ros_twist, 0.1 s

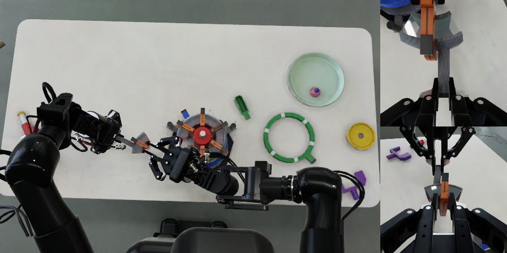R 327 157 160, 40 78 -47, 91 -38 13, 20. L 359 255 129, -2 -33 -94, -90 41 -12, 15. Camera 140 29 1358, 21 1 -98, 5 -100 0

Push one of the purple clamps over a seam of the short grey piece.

right_twist: {linear: {x: -0.037, y: -0.076, z: 0.042}, angular: {x: 0.00, y: 0.00, z: 0.00}}
right_gripper: {position: 0.021}
left_twist: {linear: {x: 0.000, y: 0.000, z: 0.000}, angular: {x: 0.00, y: 0.00, z: 0.00}}
left_gripper: {position: 0.000}
